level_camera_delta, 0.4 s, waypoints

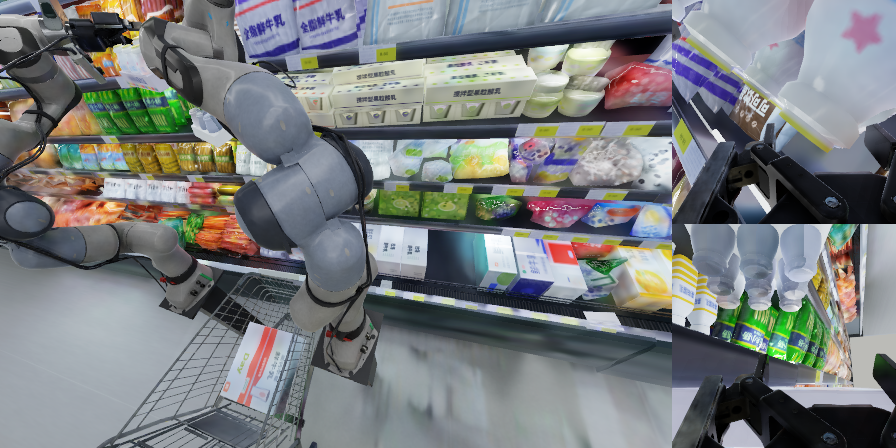R -474 238 799, -69 55 47, -56 1 -83, 88. L -585 123 895, 87 26 41, -48 63 61, 78. Camera 442, -14 76 63, 98 18 0

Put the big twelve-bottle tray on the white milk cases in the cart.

R476474508504500505499 L513486467497506501499
